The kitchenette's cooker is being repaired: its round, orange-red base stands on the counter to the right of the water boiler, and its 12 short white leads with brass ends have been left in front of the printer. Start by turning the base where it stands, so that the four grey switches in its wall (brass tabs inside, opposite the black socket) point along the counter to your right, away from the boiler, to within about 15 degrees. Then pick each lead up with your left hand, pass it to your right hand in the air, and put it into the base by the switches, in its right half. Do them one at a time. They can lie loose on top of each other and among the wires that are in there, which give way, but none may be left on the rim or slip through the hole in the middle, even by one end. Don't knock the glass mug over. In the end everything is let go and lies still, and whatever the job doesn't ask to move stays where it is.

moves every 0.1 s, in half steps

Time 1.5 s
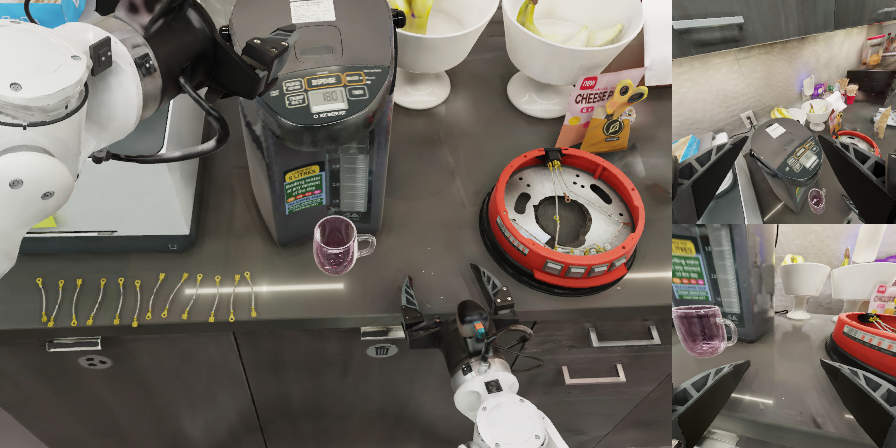C555 R539709375481519596598495520087e587695239 L482595373542533584585517451088e400617284

R504494500494500500500
R506486502488502499500
R512464507484502497493
R514456507478502498493
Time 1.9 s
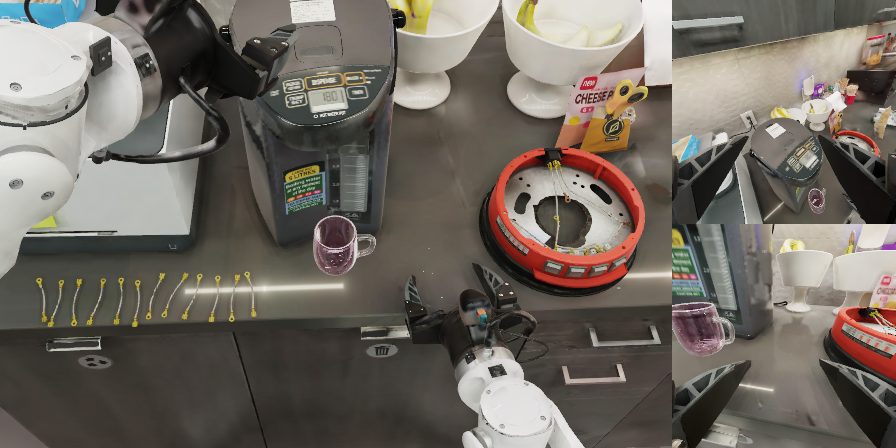C555 R540707375482532593598496520083e586696242 L482595373542533584585517451088e400617284

R517444509474504498490
R519440511472504496493
R519438515472504496490
R521442517470506498493
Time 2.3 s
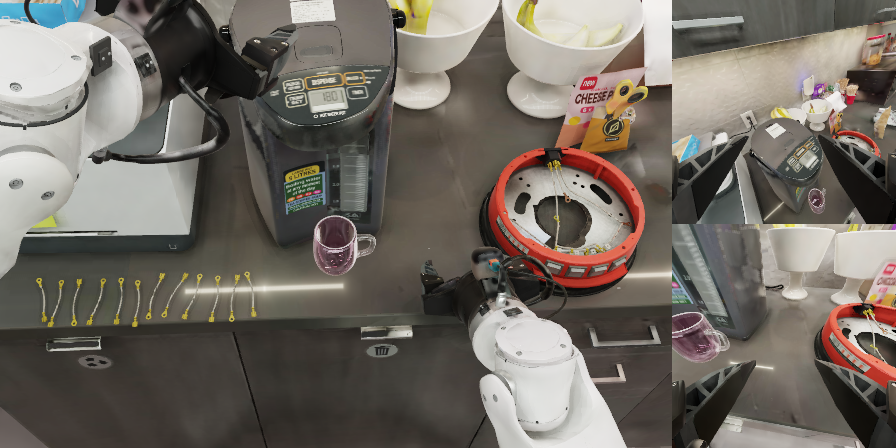C555 R543699376485552584598499518071e584696255 L482595373542533584585517451088e400617284

R523448522470504496491e607418634
R533460520463504491494e620386643
R544464525455504489490e600370645
R554464530451506487493e576364640
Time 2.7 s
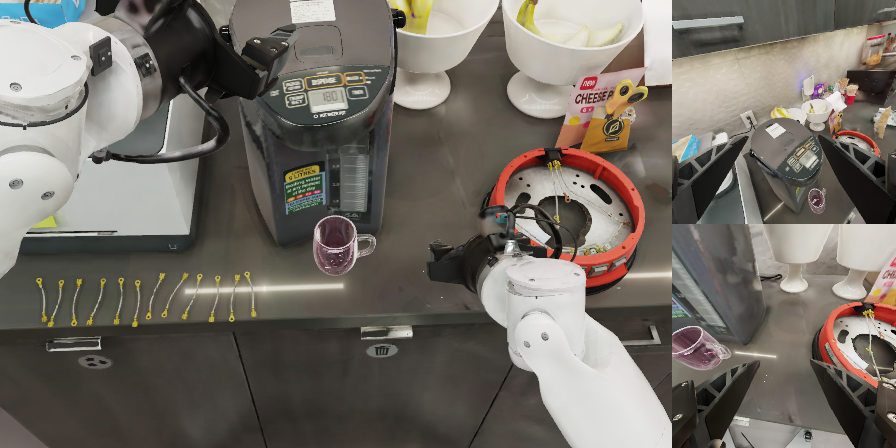C555 R545694379485567573598502518060e598683275 L482595373542533584585517451088e400617284

R564468537451508487490e557360630
R567468543451508487493e540356617
R565472545459508489490e528364594
R553476542470508492494e515384565
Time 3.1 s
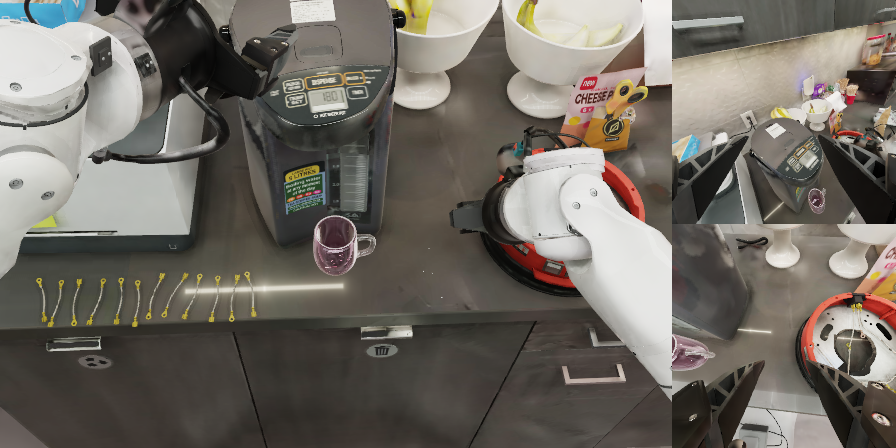C555 R554690385491586550599502514048e605660293 L482595373542533584585517451088e400617284

R538488531478506492500
R521496517488502495500
R515496515492502497493e503450516
R513498511490502497493
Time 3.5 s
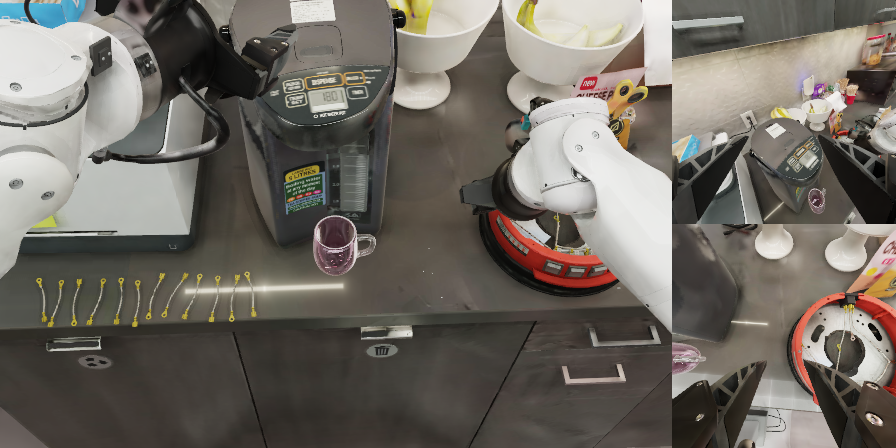C555 R558689388494591542599501513043e605647299 L482595373542533584585517451088e400617284

R519494513488502497500
R513496513490502497500e499434516
R519496513490502495500
R517498511490502497500
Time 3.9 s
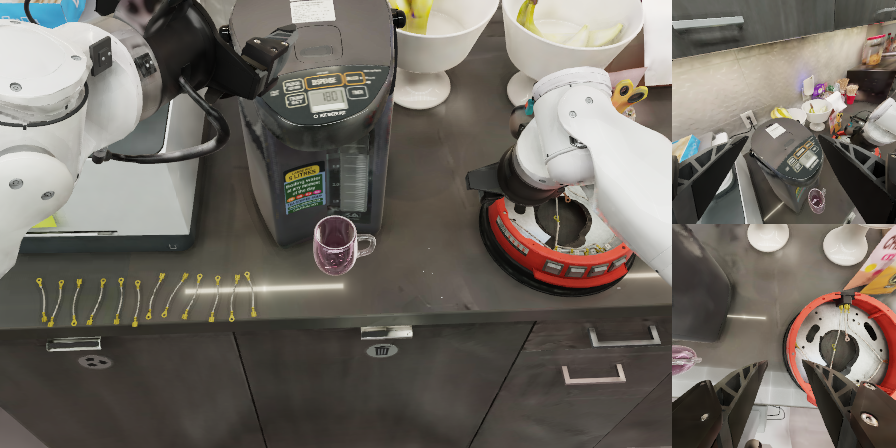C555 R560688391495594535599501512041e605636302 L482595373542533584585517451088e400617284

R515498511492502497500
R510498507
R506498502
hold
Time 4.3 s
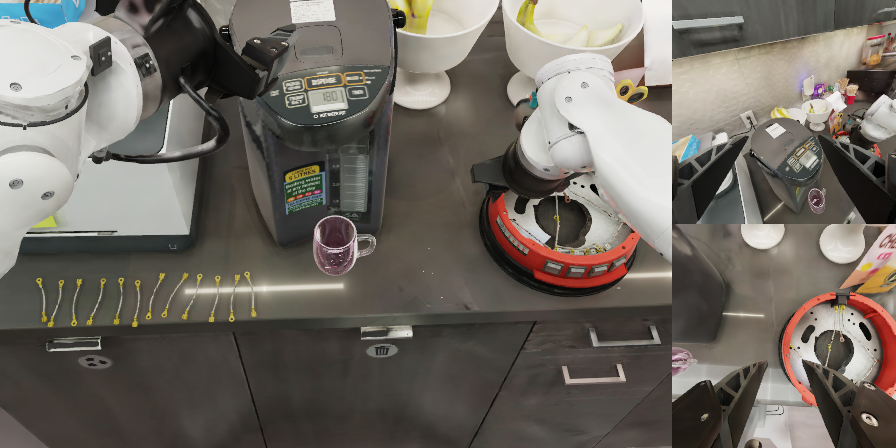C555 R561688392496595532599500511041e604630303 L482595373542533584585517451088e400617284

hold
hold
R498512506500502500500
R499526510
R501540512500504500495
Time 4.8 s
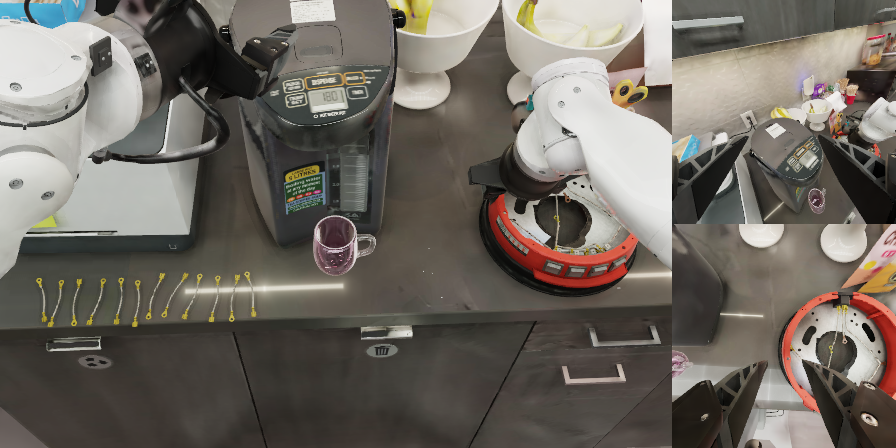C555 R561691393497594533599500510040e603631304 L482595373542533584585517451088e400617284

R503538514502504500495
R501532512e494498504
R500518506e496486504
R504514506
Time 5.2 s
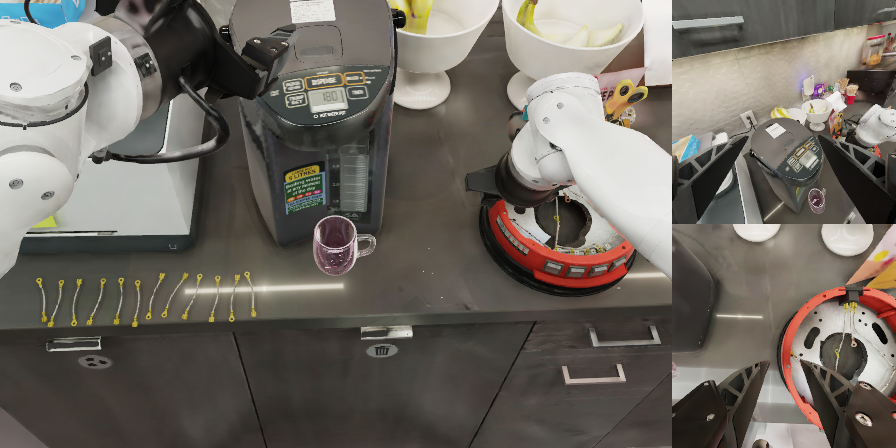C555 R561696395497594533600500509036e602632304 L482595373542533584585517451088e400617284

R501516508
R500520506
R502518504
R500516504e496484504
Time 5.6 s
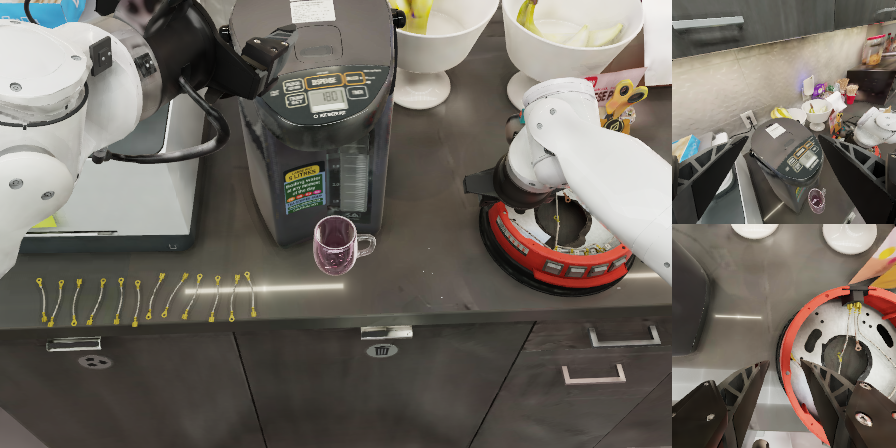C555 R562699396497594534600500509036e601633305 L482595373542533584585517451088e400617284

R500516504e494480504
R504512504
R504508504500502500464
R500502502500502500464
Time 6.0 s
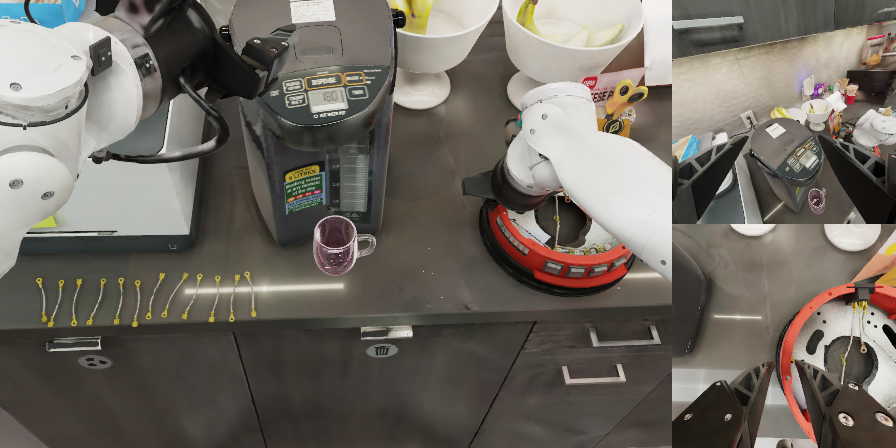C555 R561701397497594534600500509017e601630306 L482595373542533584585517451088e400617284

R500502500500500500478
R500502500500500500489
R500502500500500500489
R500502498500500500489
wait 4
R501502490496490500490 L498516496496496500500
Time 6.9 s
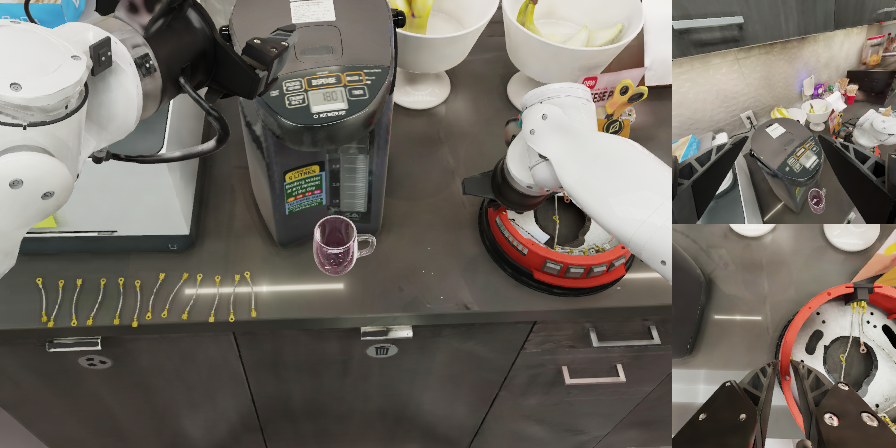C555 R561701397497594533600500510011e601629306 L482595373542533585586517451088e400617284

R501500482494482500490 L497532492494492500500
R504500474492474499490 L495552486490488499491
R506500468492466497490 L491568481486486499491e486486475
R510500477494476496490 L493550487490490499495e488482475
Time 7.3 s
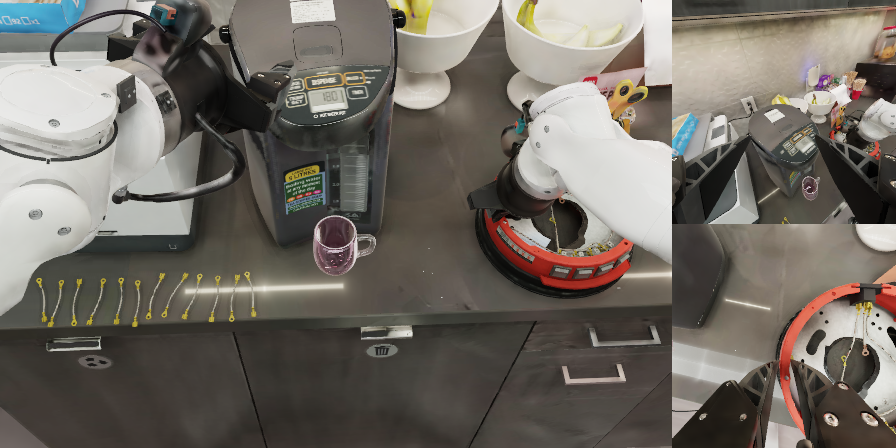C555 R561701393490595529596502527011e602624304 L482604371536539585589512456080e399617282

R517500479494482494490 L489546487492488501492
R514500479494476496490 L489558483490486499493
R514500477494476496490 L493566481488488501495
R514498477494476494490 L491568483486486499491
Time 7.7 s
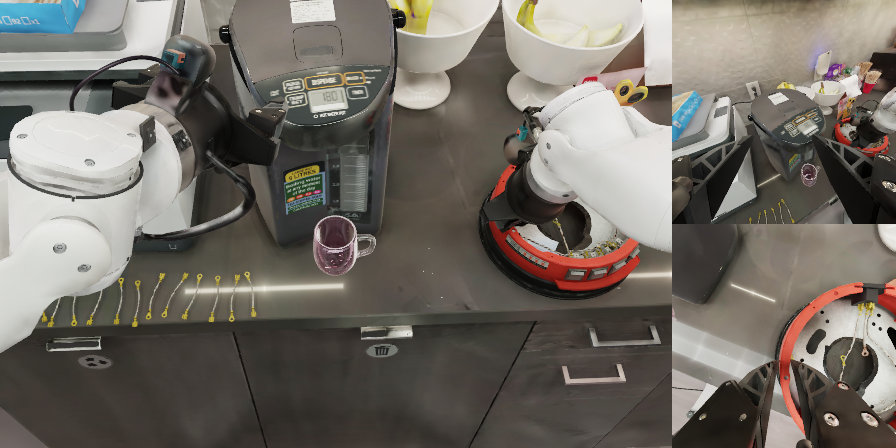C555 R563701388488597523590501543011e601615303 L479616368528545585593509465071e397616280

R514498477494474494490e492468497 L493570481484484499492
R514498479494476496490 L495566482486484499495
R515498481494476496490 L497566482486486499492
R515498481494474496490 L497574482484486499492
